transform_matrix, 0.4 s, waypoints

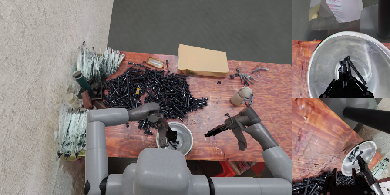R 293 -315 172, -8 51 -86, -55 69 46, 38. L 273 -127 66, -41 -49 -77, -16 87 -46, 8. Camera -3 33 1217, 45 2 -89, 2 -100 -1
right matrix: -0.830 -0.552 -0.079 0.293 -0.509 0.693 0.511 -0.315 -0.227 0.464 -0.856 0.172; gripper: 0.038
left matrix: -0.896 -0.162 -0.413 0.273 0.067 0.871 -0.487 -0.127 0.439 -0.464 -0.770 0.066; gripper: 0.008

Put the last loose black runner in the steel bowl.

right matrix: -0.830 -0.552 -0.080 0.293 -0.509 0.693 0.511 -0.315 -0.226 0.465 -0.856 0.172; gripper: 0.039
left matrix: -0.894 -0.164 -0.416 0.273 0.067 0.871 -0.487 -0.133 0.442 -0.463 -0.768 0.052; gripper: 0.002
